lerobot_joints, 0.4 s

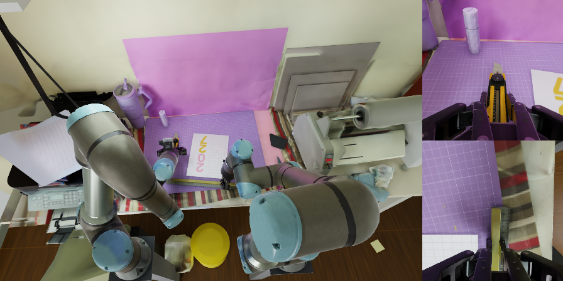R joints 98 -92 147 -149 -78 -72, 295 -73 25, 2 21 -98, -99 14 1, 12. L joints 37 -66 150 -208 -55 138, 479 153 48, 73 -1 -68, 1 -100 2, 32. Camera -138 -27 1052, 54 0 -84, -4 -100 -3
{"right_j1.pos": 98.1, "right_j2.pos": -91.6, "right_j3.pos": 146.7, "right_j4.pos": -149.0, "right_j5.pos": -78.4, "right_j6.pos": -72.5, "right_grip.pos": 14, "left_j1.pos": 37.4, "left_j2.pos": -65.7, "left_j3.pos": 150.4, "left_j4.pos": -208.0, "left_j5.pos": -54.7, "left_j6.pos": 137.7, "left_grip.pos": 36}

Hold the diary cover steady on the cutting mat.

{"right_j1.pos": 98.5, "right_j2.pos": -91.6, "right_j3.pos": 147.2, "right_j4.pos": -149.8, "right_j5.pos": -78.5, "right_j6.pos": -72.1, "right_grip.pos": 0, "left_j1.pos": 33.4, "left_j2.pos": -56.7, "left_j3.pos": 151.4, "left_j4.pos": -219.1, "left_j5.pos": -46.5, "left_j6.pos": 135.6, "left_grip.pos": 0}
